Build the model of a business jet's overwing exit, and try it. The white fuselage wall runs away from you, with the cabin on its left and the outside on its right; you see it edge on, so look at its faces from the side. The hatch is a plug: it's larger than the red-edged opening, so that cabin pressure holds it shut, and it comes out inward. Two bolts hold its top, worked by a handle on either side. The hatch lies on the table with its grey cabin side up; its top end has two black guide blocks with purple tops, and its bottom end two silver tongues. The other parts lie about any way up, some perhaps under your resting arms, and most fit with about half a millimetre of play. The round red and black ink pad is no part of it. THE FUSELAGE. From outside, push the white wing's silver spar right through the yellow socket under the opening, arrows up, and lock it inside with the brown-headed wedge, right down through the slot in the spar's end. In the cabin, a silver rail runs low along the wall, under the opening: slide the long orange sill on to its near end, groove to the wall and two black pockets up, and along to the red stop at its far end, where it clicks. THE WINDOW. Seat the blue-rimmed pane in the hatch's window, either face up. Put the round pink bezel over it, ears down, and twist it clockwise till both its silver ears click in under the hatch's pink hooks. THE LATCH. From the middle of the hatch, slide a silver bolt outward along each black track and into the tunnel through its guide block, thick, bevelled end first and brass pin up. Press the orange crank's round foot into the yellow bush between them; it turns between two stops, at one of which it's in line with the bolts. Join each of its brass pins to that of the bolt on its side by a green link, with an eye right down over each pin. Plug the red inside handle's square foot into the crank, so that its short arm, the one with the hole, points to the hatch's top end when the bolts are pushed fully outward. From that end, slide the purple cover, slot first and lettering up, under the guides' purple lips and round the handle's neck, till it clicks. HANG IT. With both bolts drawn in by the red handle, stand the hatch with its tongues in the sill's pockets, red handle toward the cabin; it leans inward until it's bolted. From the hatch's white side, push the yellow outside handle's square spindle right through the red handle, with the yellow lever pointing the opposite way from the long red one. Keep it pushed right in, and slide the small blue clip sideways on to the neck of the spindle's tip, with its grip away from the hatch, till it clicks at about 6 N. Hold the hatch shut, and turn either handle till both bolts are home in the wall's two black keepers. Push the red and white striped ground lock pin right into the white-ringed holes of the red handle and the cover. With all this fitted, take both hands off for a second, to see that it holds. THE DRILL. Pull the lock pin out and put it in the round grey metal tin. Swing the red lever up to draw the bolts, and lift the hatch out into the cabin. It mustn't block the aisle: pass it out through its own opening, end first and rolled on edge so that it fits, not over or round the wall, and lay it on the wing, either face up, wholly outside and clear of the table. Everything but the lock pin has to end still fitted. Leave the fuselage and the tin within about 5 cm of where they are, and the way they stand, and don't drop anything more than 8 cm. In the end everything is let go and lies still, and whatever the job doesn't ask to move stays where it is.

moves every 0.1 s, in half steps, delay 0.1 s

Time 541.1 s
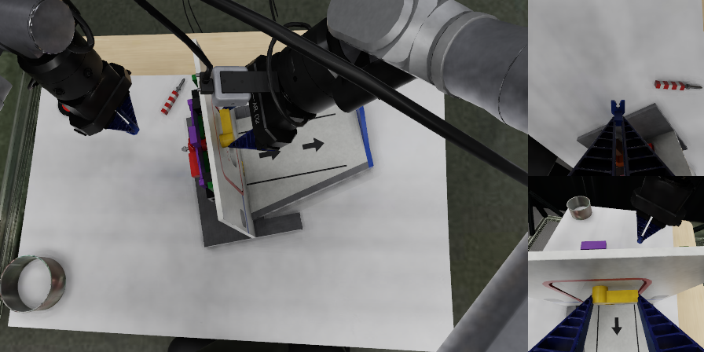C577 R462662302425565487484501599055e541573266 L416690313510598482542512590009e386608268

L513464475477474485492e481482513
L505468474477474487492
L512468469475474485492
L512468469475474485492
L513468471475474485492
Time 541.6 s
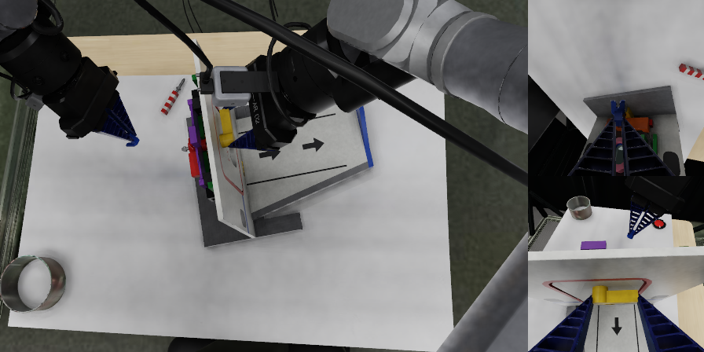C577 R462662302425565487484501599055e541573266 L420681306529590466523528593009e382605269

L511468471475474483492
L513466471475472483492e465506490
L510468469475472485492e461510484
L506472470477476487492
L512468469477476485492
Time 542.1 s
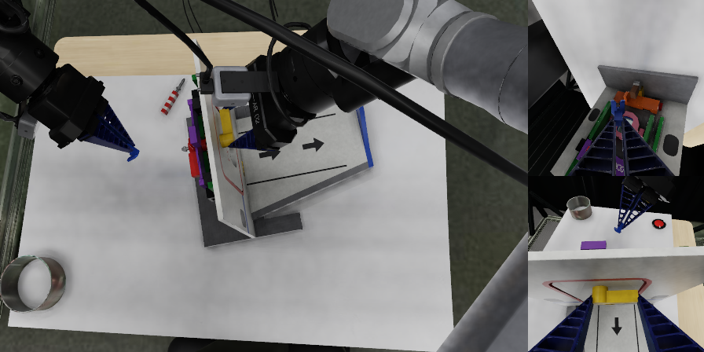C577 R462662302425565487484501599055e541573266 L423673298550575457506546588009e376607267

L513468475477474485492
L515468477477474485492
L515474485475474485492e467506482
L518478491475474483492e469500488
L508492496475474489492
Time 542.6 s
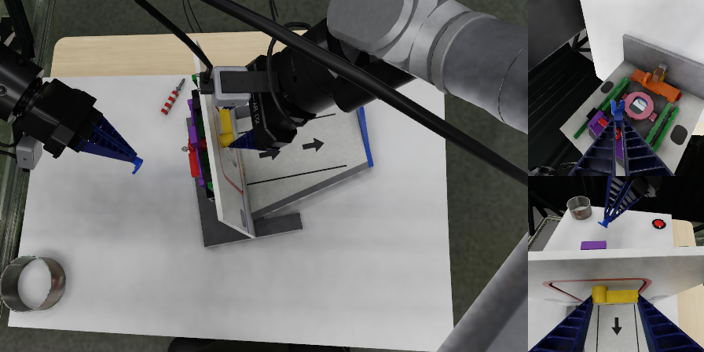C577 R462662302425565487484501599055e541573266 L428664293570557457495564576009e371612261

L510494497475474485492
L510492505475474483492
L512494505475474485492
L514494509475472485492e491506488
L514496509475472485492e491508486
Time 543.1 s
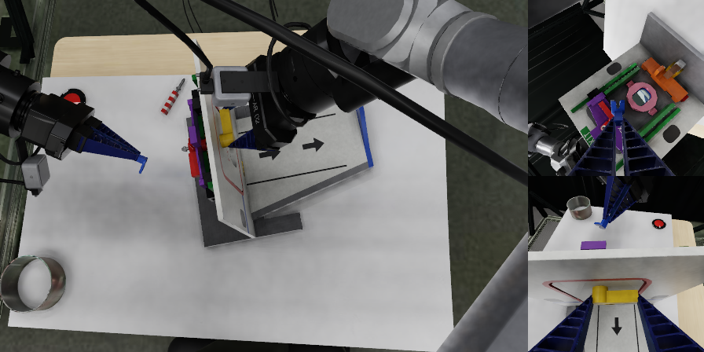C577 R462662302425565487484501599055e541573266 L431662294585538464488581558009e369614258

L506504506475476487492
L510498509475474485492
L515496515475472485492
L515498515475474485492
L515498515475474483492
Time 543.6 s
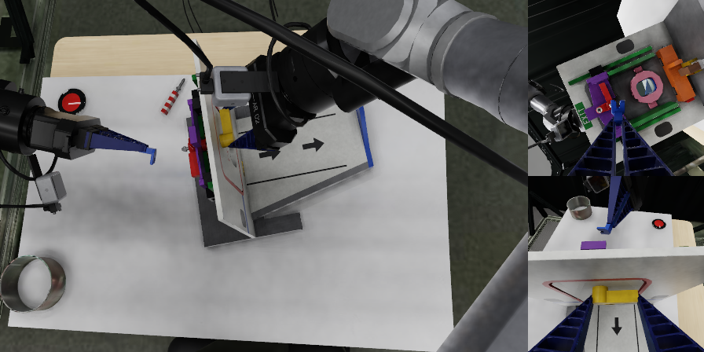C577 R462662302425565487484501599055e541573266 L434662297595521478488593536009e369617253

L513498515475472483492
L513498513475472485492
L515498513477474485492
L515496515477474483492
L513496515477472483492
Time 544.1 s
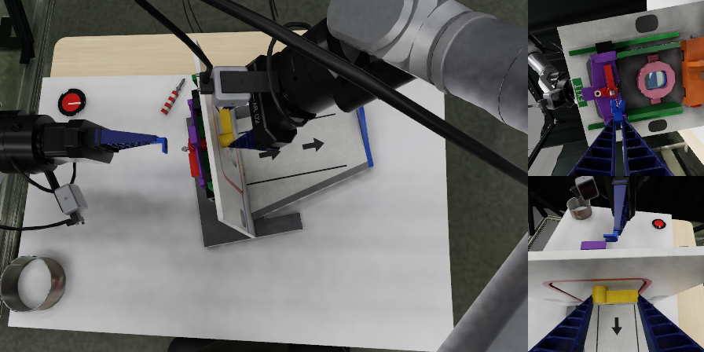C577 R462662302425565487484501599055e541573266 L438662301600507496494599514009e371623246

L512496509486482491492e496514466
L512496505494492496492e495504486
L514500503498498498492
L512500503498498496492
L514498505496496496492
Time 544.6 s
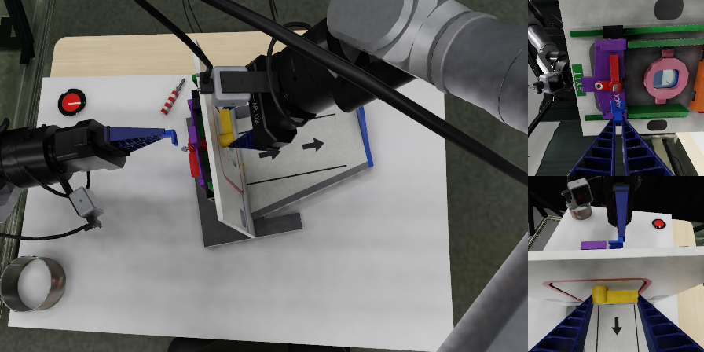C577 R462662302425565487484501599055e541573266 L441662303600499510501600502009e371626239

L512494507
L508496502
hold
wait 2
L508498500500498500492
L512496499502498502492
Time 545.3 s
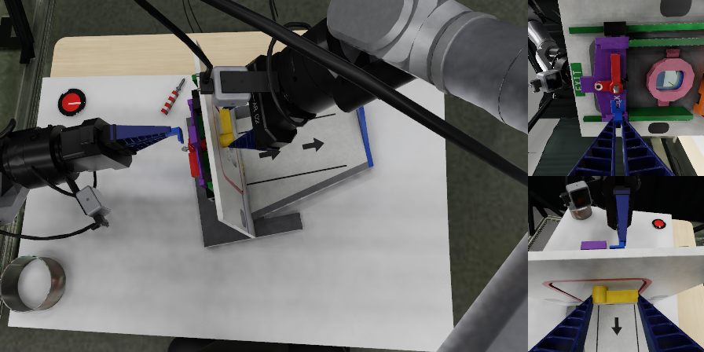C577 R462662302425565487484501599055e541573266 L443662304599498511502600501009e373627239

L514494495
L514496497504498502492
L510498497
L506498498
L504500500
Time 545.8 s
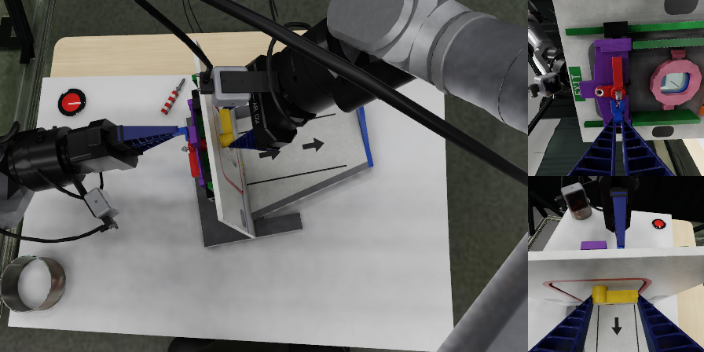C577 R462662302425565487484501599055e541573266 L446661303599499513500600503009e373628235

L504500500
L506500500
hold
Le492496504
Le490496505
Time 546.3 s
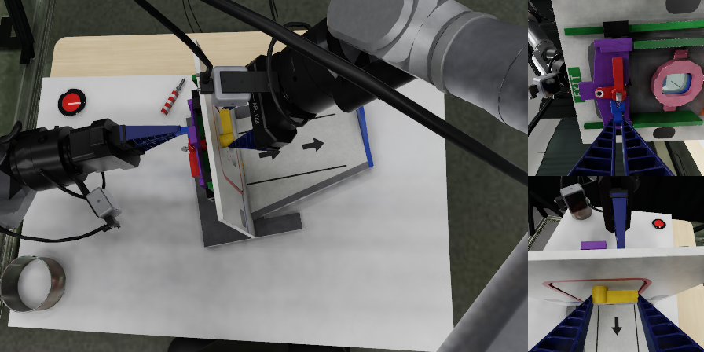C577 R462662302425565487484501599055e541573266 L447661304599499513501600503009e373628235

hold
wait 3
L502500500
hold
hold
hold
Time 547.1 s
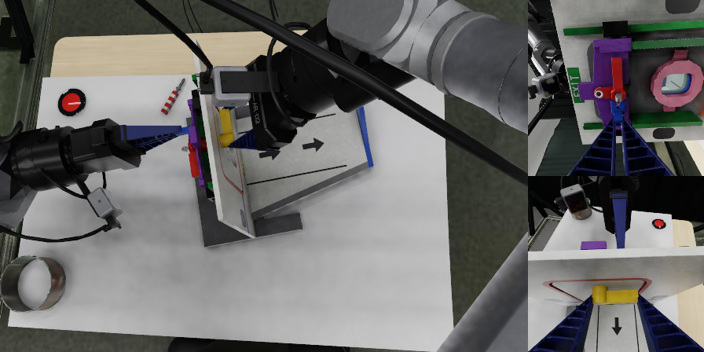C577 R462662302425565487484501599055e541573266 L447661304599499513500600503009e372628236

hold
L502500500
L504500500
L504500500
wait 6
L498500500
L500500498
L500500496
L500500494
L500500492
L502502492
L501502490
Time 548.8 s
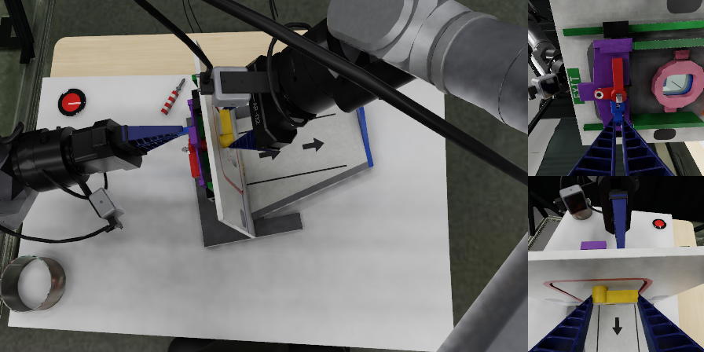C577 R462662302425565487484501599055e541573266 L448661303599499514500600503009e372628235

L501502488
L501502488
L501502488e490498499
L501502488e490498501
L501502488
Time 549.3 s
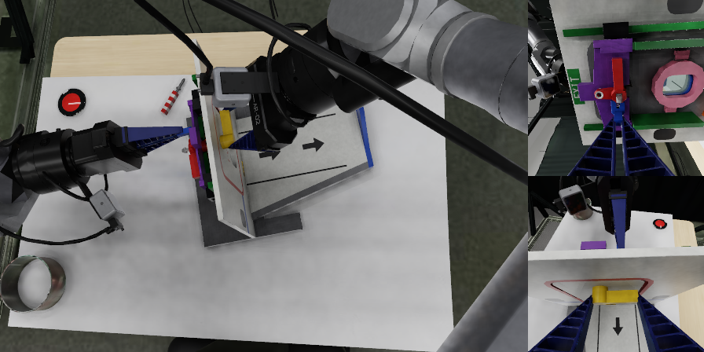C577 R462662302425565486483501599055e541573266 L448661303599499514500600503009e371628234

L501502490
L501502490
L501502490
L501502490
L501502490
L500502494
R498500504 L498500500
R498500504 L496500504
L494500506
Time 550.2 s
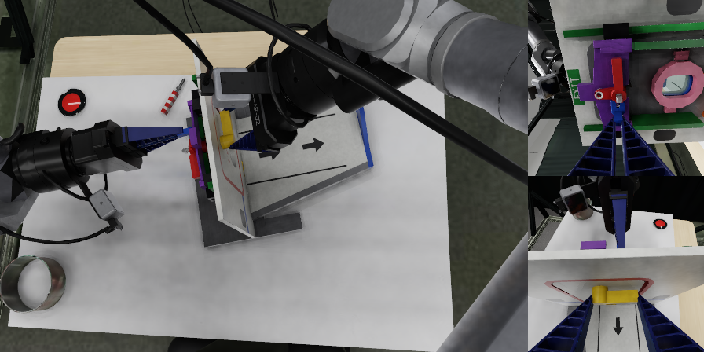C577 R462662302425565486483502599055e541573266 L448661303599499513500600503009e371628235

L494500506
L496500504
L496500504
L496500504
L496500502
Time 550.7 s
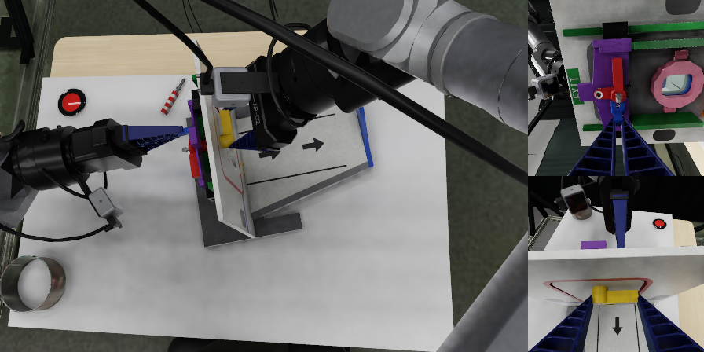C577 R462663302425565487484501599055e541573266 L448661303599500512500600503009e371627236

L496498502
L496498502
L496500502
L496500502
L496500502
L496500502
L496500502
L496500502
L496500502
L496500502
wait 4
L494500500500494498492
L490500501500490498492
L494502496500494498492
L498500494
L500500492
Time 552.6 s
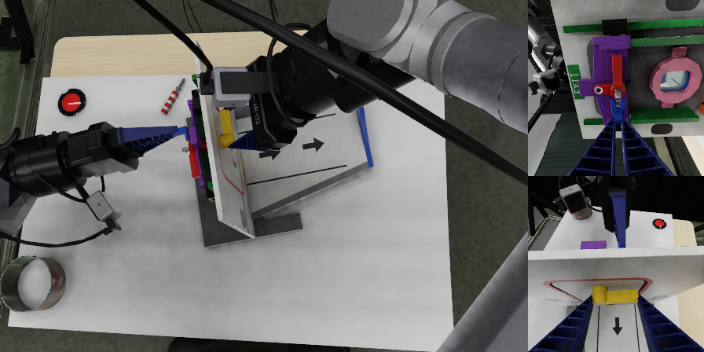C577 R462663302425565487484501599055e541573266 L446661304599499517501600503009e370628233

L502500492
L504498494
L504498498
hold
hold
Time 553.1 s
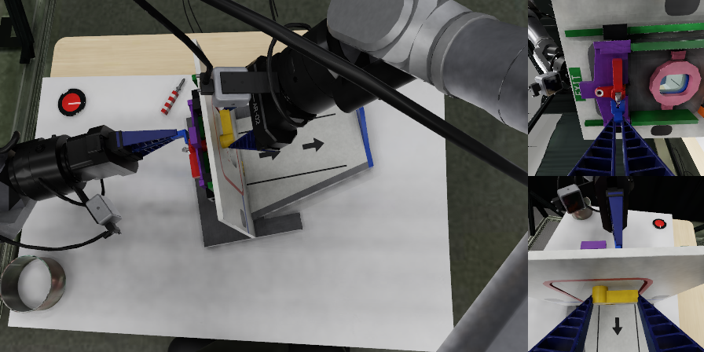C577 R462663302425565487484501599055e541573266 L446661302598498517501600503009e370628232

hold
L504500498
L504502498
L506502498
L508500498
L508500498
L506500496
L506500496
L506500496
L508500498
L508500498
L506500496
L506500496
L506500498
L506500498
L506500496
L506500496
L504500498
hold
L502498498
L500498498
L500498496
L502498494
L502500494
L502502494
L504502492
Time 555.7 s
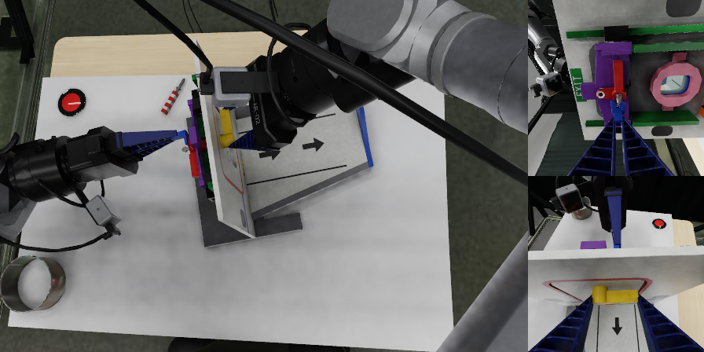C577 R462663302425565487484501599055e541573266 L446661302598498517502600503009e370628231

L504502492
L504502492
L502502492
L502502494
L502500496
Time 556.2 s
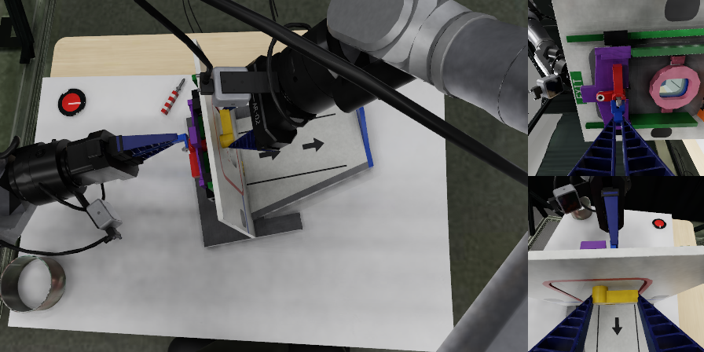C577 R462663302425565487484501599055e541573266 L446661301598498517502600503009e370629230

L502500496
L502500496
L502500496
L502500498
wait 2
L504500494
L503502490
L503502488
L505502488
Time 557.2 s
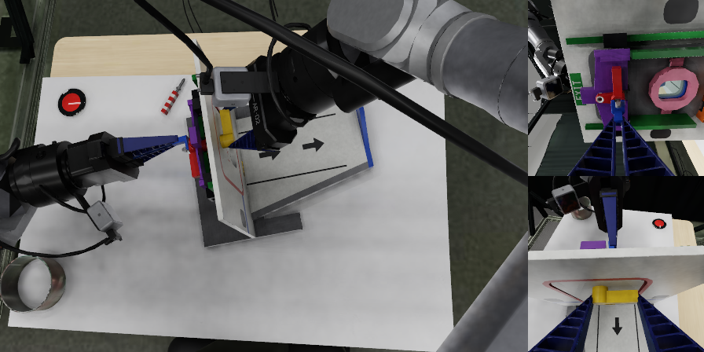C577 R462663302425565487484501599055e541573266 L446661300598498518501600503009e370629229

L505502486
L505502490
L503502490
L504502492
L504502492
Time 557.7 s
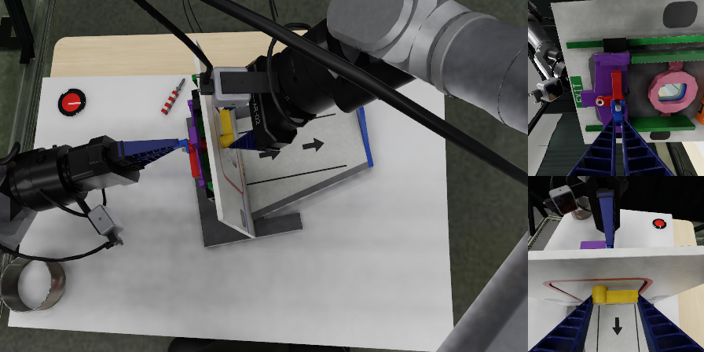C577 R462663302425565487484501599055e541573266 L446661299598498518501600503009e369629228

L504502492
L504502492
L504502492
L504502492
L504502492
L504502492
L504502492
L504502492
L504502492
L504500496
L502500498500500500492
L500498500
L500498500500500498514
L502498500500500498506
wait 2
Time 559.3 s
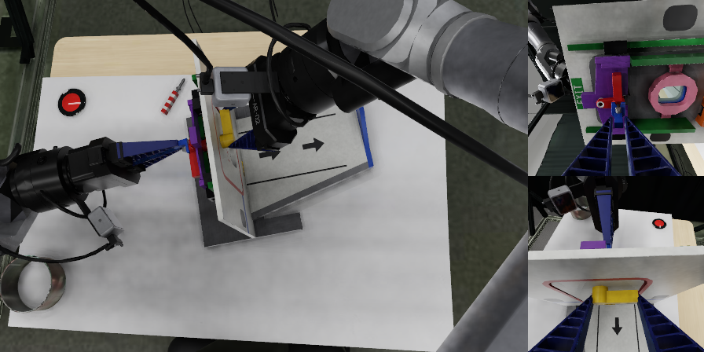C577 R462663302425565487484501599055e541573266 L446661298598498517502600503017e370629227

hold
hold
hold
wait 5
R498500500500500500514
R498500500500500500506
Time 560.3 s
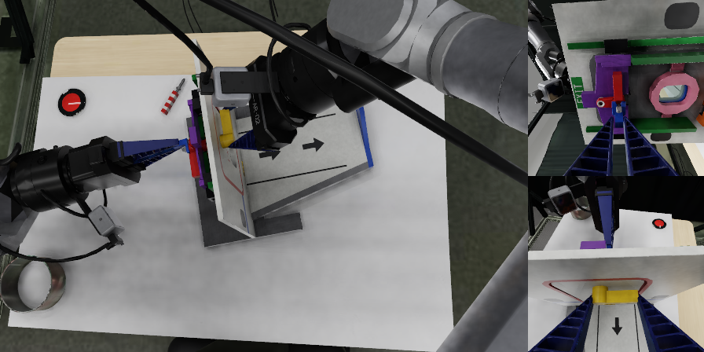C577 R462663302425565487484501599055e541573266 L447661299598497518502600503015e370629227

hold
R506502500
R506502500
R504502500
R504502500
R506502500
R506502500
R504502500
R504502500
R506502500
R506502500
R504502500
R504504500
R506504500
R506502500
R506502500
R504502498
R504502498
R506502500
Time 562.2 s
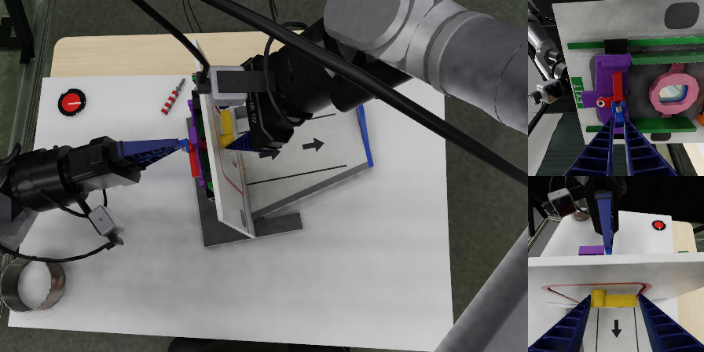C577 R461662302424564487484501599061e540573266 L446661299598497518502600503015e370629227

R506504500
R506504500
R506502500
R506502500
R506502500
R506502500
R506504500
R506504500
R504502500
R504502500
R504502500
R512494501 L488500497
R520486503 L476502495
R524482505 L468504494
